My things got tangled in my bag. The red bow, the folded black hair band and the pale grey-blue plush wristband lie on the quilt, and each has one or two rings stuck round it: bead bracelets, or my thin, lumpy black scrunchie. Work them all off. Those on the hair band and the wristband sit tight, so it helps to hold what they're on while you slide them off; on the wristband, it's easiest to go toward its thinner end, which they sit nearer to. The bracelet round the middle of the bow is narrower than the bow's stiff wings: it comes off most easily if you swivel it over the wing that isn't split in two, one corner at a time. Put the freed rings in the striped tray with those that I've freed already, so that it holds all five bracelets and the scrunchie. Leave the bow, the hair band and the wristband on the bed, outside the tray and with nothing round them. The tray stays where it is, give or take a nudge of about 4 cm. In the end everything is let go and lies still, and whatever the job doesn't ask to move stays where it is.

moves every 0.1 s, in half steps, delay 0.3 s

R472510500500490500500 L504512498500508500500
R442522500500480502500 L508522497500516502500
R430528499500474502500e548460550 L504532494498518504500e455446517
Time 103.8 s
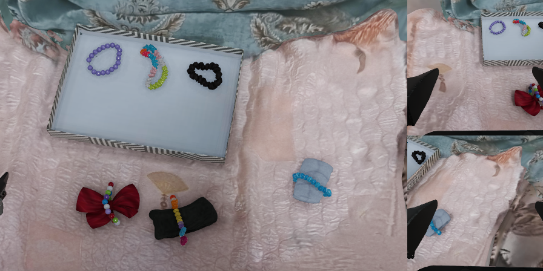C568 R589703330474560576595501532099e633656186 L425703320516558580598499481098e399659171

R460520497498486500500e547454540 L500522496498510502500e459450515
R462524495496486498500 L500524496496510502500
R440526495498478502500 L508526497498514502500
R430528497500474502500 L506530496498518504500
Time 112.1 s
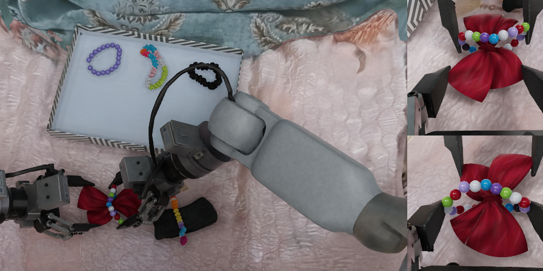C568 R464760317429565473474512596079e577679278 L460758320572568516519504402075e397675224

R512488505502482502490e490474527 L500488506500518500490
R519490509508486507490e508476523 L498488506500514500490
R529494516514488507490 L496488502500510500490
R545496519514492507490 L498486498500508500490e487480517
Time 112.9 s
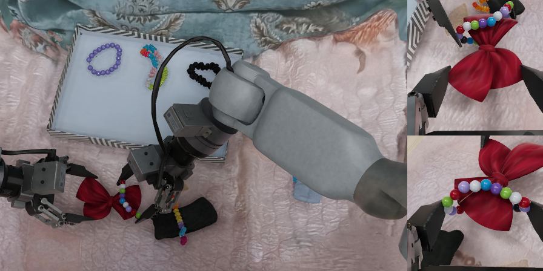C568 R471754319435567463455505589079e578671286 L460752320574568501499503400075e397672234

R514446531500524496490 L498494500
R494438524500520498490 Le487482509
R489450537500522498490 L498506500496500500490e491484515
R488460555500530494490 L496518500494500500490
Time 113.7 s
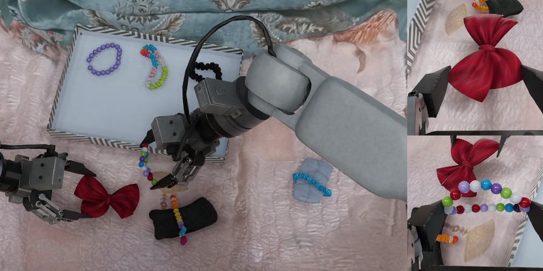C568 R479742331430569482475501597079e593669283 L459752321573568499497502400075e396669238

R480492549500522496490 L498516500496500498490e499490518
R479498563498530494490 L492518501496500500490
R481494545498520498490 L494514502
R483494545500520498490 L502512500496498500490
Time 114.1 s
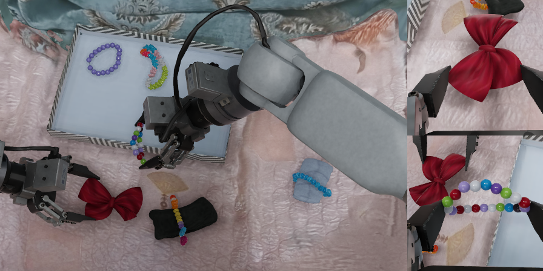C568 R475741341430571492490501600079e590669284 L460755321574567497496499400075e397670240

R483498563500530494490 L500516500494498498490
R481496543498520496490 L500514500
R479498541498518498490 L498514502496500500490e503492518
R483504563498528494490 L498516502496500500490e502492522
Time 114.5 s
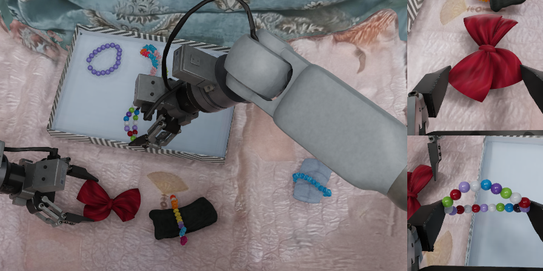C568 R472740352433574505509501600079e585670285 L459758321574567495497497400075e398670242

R482502551498522496490e469486518 L498514502
R483510543498522498490e469492512 L498506500
R494532550501530492490
R490546527498530494490
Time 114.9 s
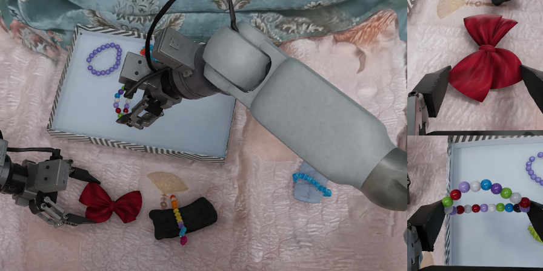C568 R467740362437576515525502597079e577670286 L459761321575566493497494400075e399670246

R491548509496524496490
R500548504496520496490e481508493 Le493488510
R502532504498514498490e492498501 Le493484512
R504528502500506496490 L496500500
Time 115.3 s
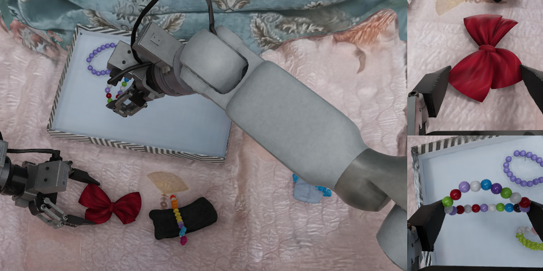C568 R465746370444578527543500590079e570671287 L459762321575566493497493400075e399669246

R500522502
R498520500
R502518498
R502518498e503490510
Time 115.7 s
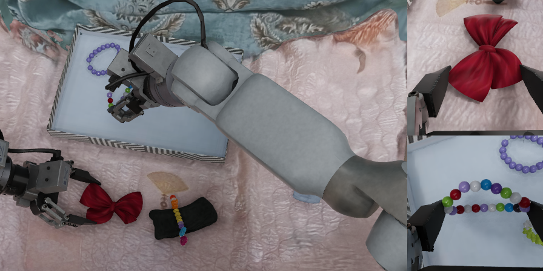C568 R465753371448580530550500586079e567672286 L460762321575566493497493400075e399668247

R500518498500502500490e503486512
R508518505 Le495488510
R510516503 Le495488510
R508508503500502500517 L496502500498500500521
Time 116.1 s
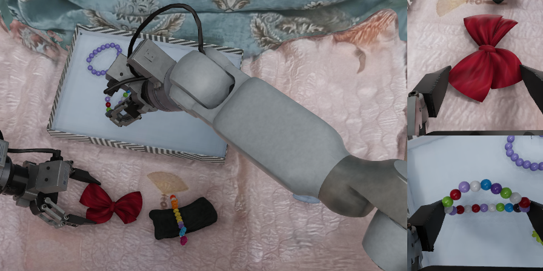C568 R463756371447579530551501586079e566672286 L459762321575566493497494400075e398668247

R500502500500500500517 L498500500498500500521
R500500498498500500514e502494506 L500502498500500500517
R500500498498500500506 L502502498500502500505
hold
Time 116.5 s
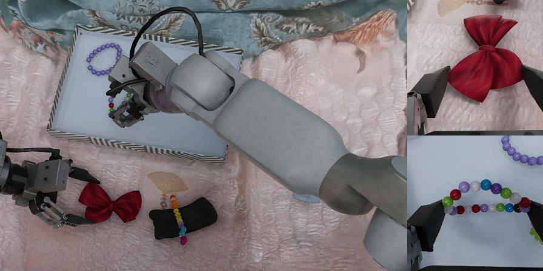C568 R465758371448580531551500586084e566671287 L459762321575566494497493400083e398666248

R504502502
R504502502
R504502502
hold
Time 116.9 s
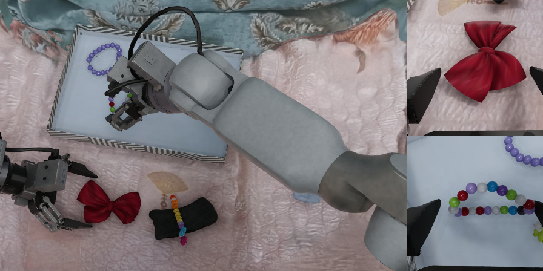C568 R464758371448580530551501586094e566670288 L459762321575566494497493400094e398666248

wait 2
R506464496502496502500 L496476500500498500500
R513428493502490504500 L492454501
R519420485503480510500 L490442501502496500500
R520428477505472514500 L494442502
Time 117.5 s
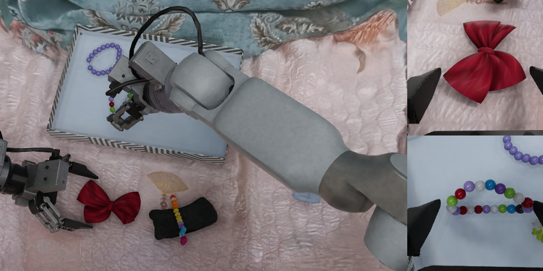C568 R465757371448580530551500586094e567670288 L459761321575566493497493400094e397666248

R537464461505476510500e584476504 L500452498502494500500
R544484449503482508500e583482492 L504462494500492500500
R543496439502484506500 L505468490500494500500
R539498437502484506500 L509472489502494500500
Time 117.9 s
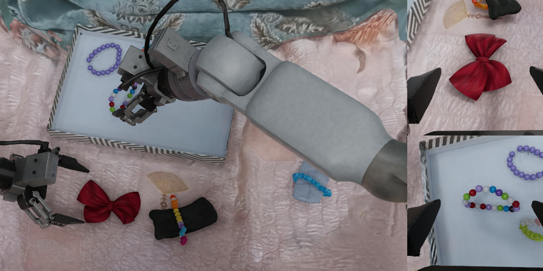C568 R469743367438575524538502593094e581666289 L457751321575566496500493400094e392661244

R541500435501482508500 L513476487502492500500
R543500437501484508500 L515478481500494500500
R545502439502484506500 L522484476500494500491
R543502435502482506500 L526490472502490500491
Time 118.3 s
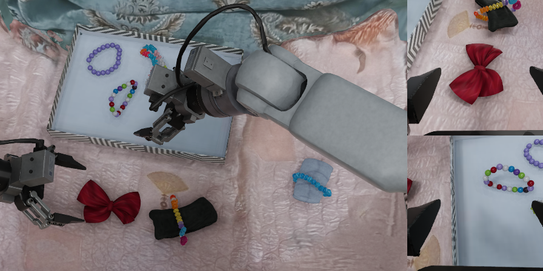C568 R477741356432571517526502596094e596664286 L458745319574567500506494400094e388657239

R543502439502484506500 L531492466500490500494
R545504439502486506500 L532496468500492500493
R545502437501484508500 L532498474502492500495
R545502437501484508500 L530502474500492500500
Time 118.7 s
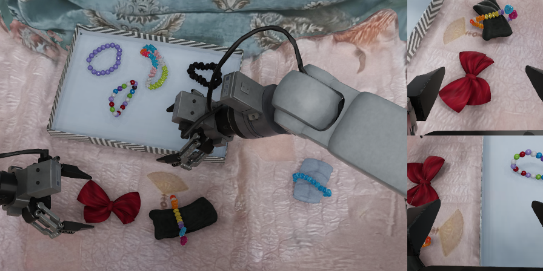C568 R486741344426567510514501599094e607663281 L462743315574567505512494401086e384654233

R547504439502486506500 L530504476500494500495
R545504437502486506500 L530506480500494500495
R543506437502484506500 L528508480500492500500
R531506456500490504500 L517506485500494500500
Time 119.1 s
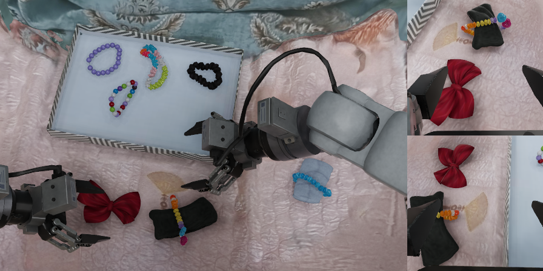C568 R495741332422562503503500600094e617661275 L468743310573567510518495402081e383653228

R525516462500488504500 L523514492498494500500
R521520457501482508500 L524520500500490500500
R527528466500486506500e501514482 L528520496500492500500
R515532483500492502500e491520489 L520518496
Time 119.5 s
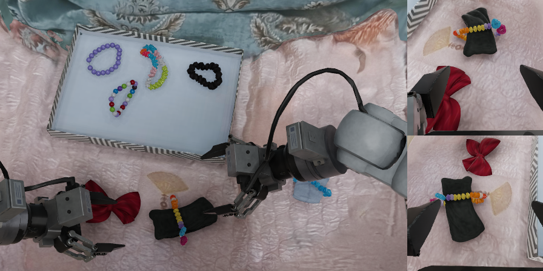C568 R502742322419559496493498600094e623659270 L472745308572568514523495403077e383653225

R500530496502494504500 L516512501500496500500
R492524497502492504500 L512512503
R498524500500494502500 L510512501500496500500
R498520500 L508510501
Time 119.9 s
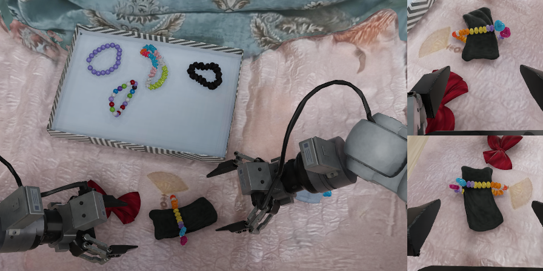C568 R505747316418555488484497599094e623661268 L477749308572568517527495404077e384656225

R498518498500496502500 L504510498
R498516496 L506508500500496502500
R498518498500496500500 L506508502
R498516496500496502500 L508506499
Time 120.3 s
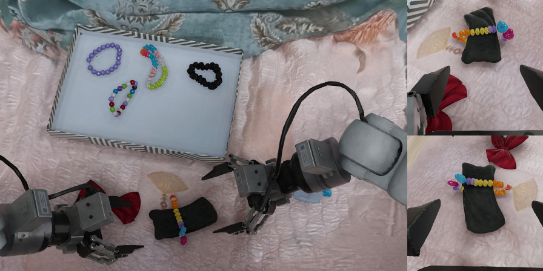C568 R504751316417554485480496598094e619664270 L479751308571568519529496404077e385657226

R498510498 L504504500
R502506498
hold
hold
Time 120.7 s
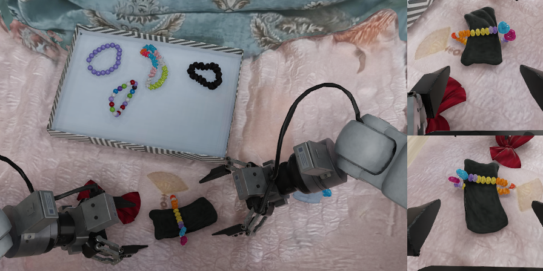C568 R504753315417553483477495597094e616665271 L480752308571568520531496405077e385658226

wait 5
R488500499488498493500 L510508503498500498500
R476502498477498488500 L518516505496500498500
R468498504475498488500 L522520506494500498500
R474504504473498486500 L519518507
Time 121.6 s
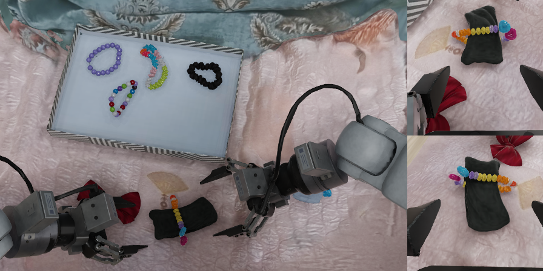C568 R504754314417553481477498597094e615666271 L480753308570568520531496405077e386659226

R476506504473498486500 L519518507496500500500
R473506506475500486500 L519518507
R478510504483500489500 L517514507
R484512503490500493500 L512512505
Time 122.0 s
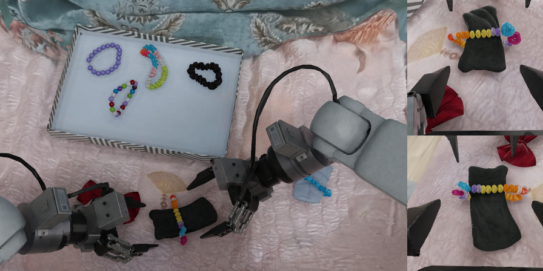C568 R498754313423555469475519595094e607667278 L485757309571568518531492405077e389663229

R490512501494500496500 L510510505
R492512499 L508508505
R492510499 L508506505
R490510499 L506506504
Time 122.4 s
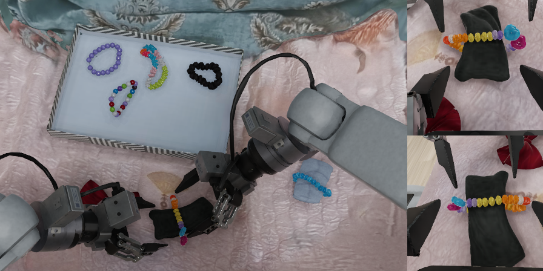C568 R493756313426556462476531592094e598668282 L488760310571568517531491405077e391666231

R490512497 L506506504
R492510497 L506506502
R496506498500500500460 L504502502500500500460
R500504500500500500460 L502498502500500500460
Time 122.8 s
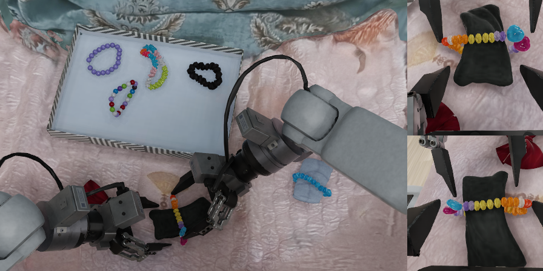C568 R491758312427556461476532592094e596669282 L490761311571568517531491405077e393668231

R500502502500500500460 L500498502500500500460
R500502500500500500460 L500498502500500500460
R500502500500502500460 L500498502500500500460
R500502500500502500460 L500498502500500500460
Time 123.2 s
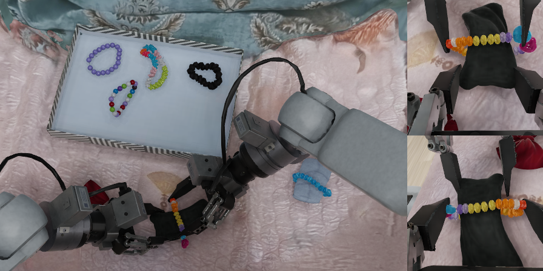C568 R490758312426556461476532592077e595669282 L491762311571568517531491405053e393668232

hold
hold
hold
hold
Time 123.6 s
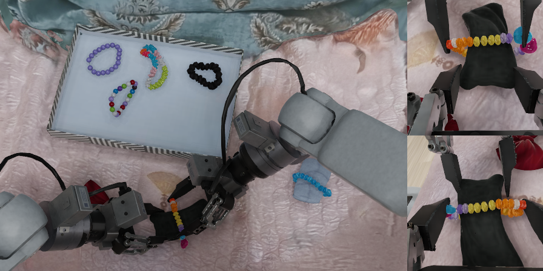C568 R490758312426555462476532592077e595669282 L490762311571568517531491405052e393668232

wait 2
R512496505504500500490 L500494500
R519492507 L500488500
R525488512504500500490 L500484502
R525486514504502500490 L496482504
R529486518 L494480504
R531488520 L492480501
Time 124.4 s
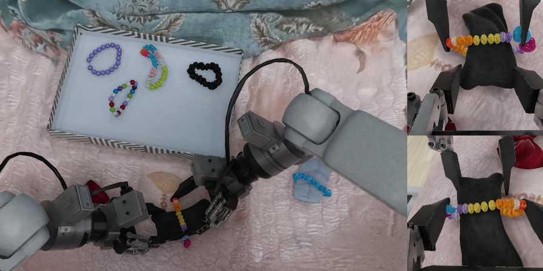C568 R492757312426555462476531592077e597669282 L491761311571568517531491405052e393668232

R534488523498500496490 L490480501
R538488525496500494490 L490478499
R540490529494502494490 L490478499
R544490531492504493490 L490478499
